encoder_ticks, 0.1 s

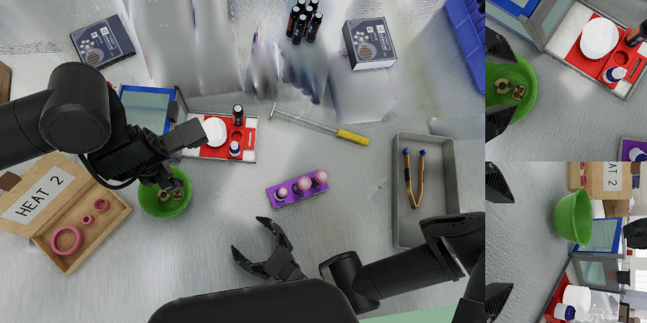R joints -42 -48 129 -114 -26 -26 -58, 202 -7 52, 67 67 -33, 71 -70 0, 95. L joints 85 131 88 -120 116 82 31, 339 158 180, 9 -8 -99, -91 -40 -5, 53. Camera 176 -2 830, 27 -1 -96, -5 -100 0
1568,1505,3521,754,1753,1757,1392,95,3014,3536,3049,681,3373,2983,2397,53

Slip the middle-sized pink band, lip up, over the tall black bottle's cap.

1568,1505,3521,754,1753,1757,1392,95,2943,3436,2958,605,3410,2911,2429,52
